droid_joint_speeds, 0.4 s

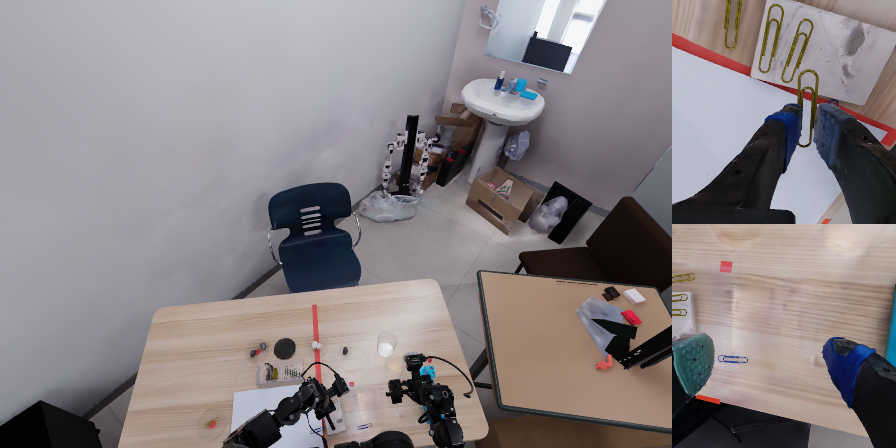R joints -30 45 25 113 65 6 -64, 229 -247 187, 45 29 -84, 13 -96 -26, 59. L joints -26 -12 62 86 -29 -8 81, 211 -16 78, 3 -14 -99, -91 -41 3, 8. Camera -83 -59 1281, 67 -4 -74, -9 -100 -3

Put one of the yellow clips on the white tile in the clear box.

[0.00, 0.00, 0.00, 0.00, 0.00, 0.00, 0.00, 0.37, 0.02, -0.32, -0.26, 0.08, -0.15, 0.36, -0.06, 0.97]
